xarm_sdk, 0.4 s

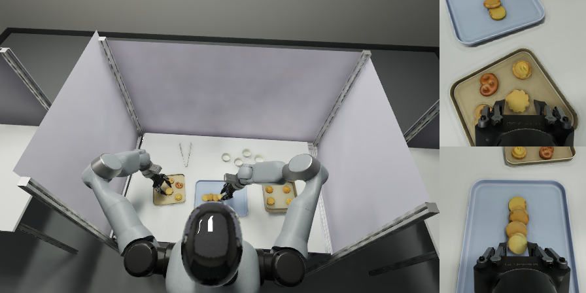R 434 -2 32, -2 43 -90, 100 5 0, 36. L 455 307 20, -15 -38 -91, -94 34 1, 54. Camera -142 -19 1387, 56 3 -83, 6 -100 1
right.set_servo_cartesian([434.2, -1.9, 32.1, 179.8, -25.2, 93.2])
right.set_gripper_position(302)
left.set_servo_cartesian([455.2, 306.7, 19.9, 179.5, -24.1, -109.8])
left.set_gripper_position(451)

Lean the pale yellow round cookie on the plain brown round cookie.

right.set_servo_cartesian([433.9, -0.9, 26.9, 180.0, -25.4, 92.6])
right.set_gripper_position(408)
left.set_servo_cartesian([456.6, 302.9, 16.2, 179.9, -24.3, -110.3])
left.set_gripper_position(409)
